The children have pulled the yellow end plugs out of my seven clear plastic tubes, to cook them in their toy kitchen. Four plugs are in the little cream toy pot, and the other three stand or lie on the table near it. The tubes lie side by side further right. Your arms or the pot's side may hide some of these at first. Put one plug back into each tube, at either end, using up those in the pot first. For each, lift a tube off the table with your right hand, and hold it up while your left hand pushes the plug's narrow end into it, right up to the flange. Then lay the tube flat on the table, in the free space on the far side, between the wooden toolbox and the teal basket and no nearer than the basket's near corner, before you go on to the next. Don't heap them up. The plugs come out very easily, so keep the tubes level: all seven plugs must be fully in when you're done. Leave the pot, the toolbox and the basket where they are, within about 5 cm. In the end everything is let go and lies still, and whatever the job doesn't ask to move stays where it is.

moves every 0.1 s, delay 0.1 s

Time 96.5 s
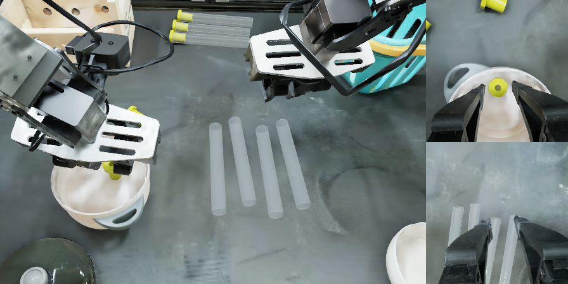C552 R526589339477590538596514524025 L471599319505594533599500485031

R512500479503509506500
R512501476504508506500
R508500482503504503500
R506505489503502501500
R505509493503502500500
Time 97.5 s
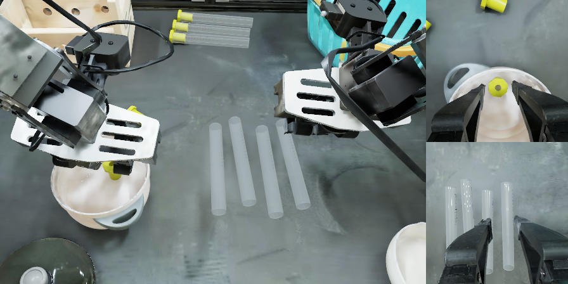C552 R531591328475585546597523509025 L471599319505594533599500485031

R503511495502501498500
R503509496502500498500
R502507498502499498500
R502505500502499498500
R501504501
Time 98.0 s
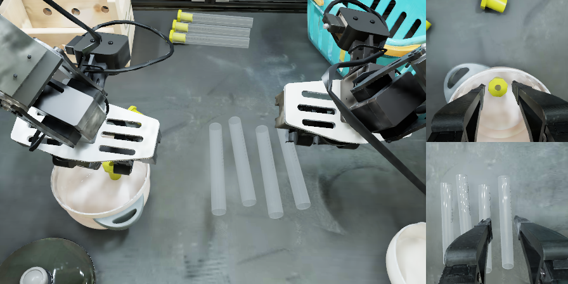C552 R532593327476585547597523507025 L471599319505594533599499486031

R502504500502499498500
R501505500502499498500
R501503500
hold
hold
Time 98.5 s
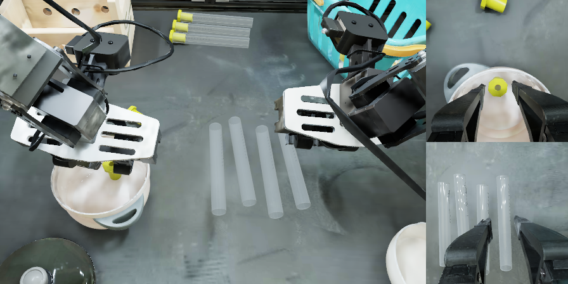C552 R532594327477585548597522508025 L471599319505594533599499486031

hold
R500507501500500498500 L500500500500501501469
R499513501501501496500 L500500500500500501469
R497515502501501496500 L500500500500500501480
R495513501500501497500 L499501501500501501480
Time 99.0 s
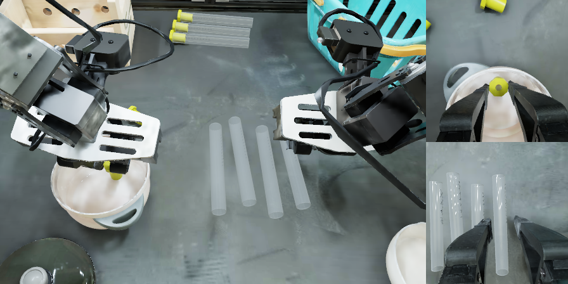C552 R533598327482585549598517508025 L471599319505594533599499486021

R494511500500500497500 L499489497499502497480
R494510500 L499478493499503493490
R495505500 L497482493499503495490
R496503501500501499500 L495483494499503495490
R496503501 L495484495499502495490
